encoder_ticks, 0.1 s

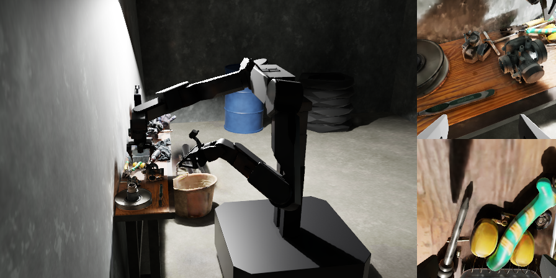R joints -71 17 82 -47 -59 59 74, 658 -132 46, -1 -5 -100, 100 1 -1, 75. L joints 9 -35 -43 129 21 31 -47, 487 120 128, 83 -35 -43, -39 -92 -1, 54. Torso joints 200. Base. Camera 621 1688 796, -14 -93 -34, -99 15 0
1241,2243,2981,1510,1381,2715,2884,75,2149,1654,1564,3515,2290,2404,1519,54,200,0,0,2048

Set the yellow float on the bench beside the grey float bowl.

1237,2234,2989,1527,1383,2719,2874,76,2149,1654,1564,3515,2290,2404,1519,54,200,0,0,2048
